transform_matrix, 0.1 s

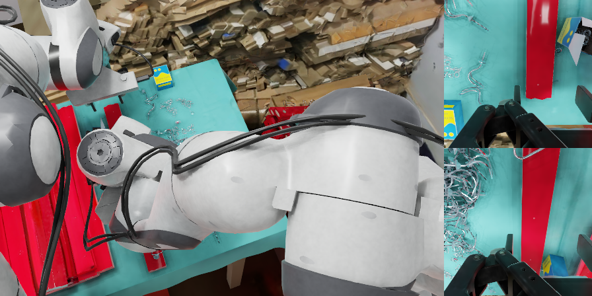R 399 130 78, 34 -1 -94, 2 100 0, 71. L 591 123 81, 0 -1 -100, 3 100 -1, 63. Camera -55 69 987, 43 -16 -89, -35 -94 0
right matrix: -0.940 0.024 0.341 0.399 0.021 1.000 -0.013 0.130 -0.341 -0.005 -0.940 0.078; gripper: 0.071
left matrix: -1.000 0.027 -0.001 0.591 0.027 1.000 -0.006 0.123 0.001 -0.006 -1.000 0.081; gripper: 0.063

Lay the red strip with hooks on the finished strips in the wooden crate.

right matrix: -0.940 0.024 0.340 0.403 0.021 1.000 -0.012 0.126 -0.340 -0.005 -0.940 0.051
left matrix: -1.000 0.028 -0.001 0.594 0.028 1.000 -0.007 0.122 0.000 -0.007 -1.000 0.052
